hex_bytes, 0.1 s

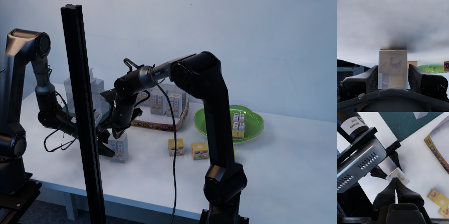R -160 699 1025, -25 93 28, 77 1 64, 0. L -177 762 1033, 86 49 -16, 17 1 98, 47. Camera 803, 0 52 86, 100 0 0

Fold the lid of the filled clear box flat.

7F97FE80E800800800FFF800800800800800800A20
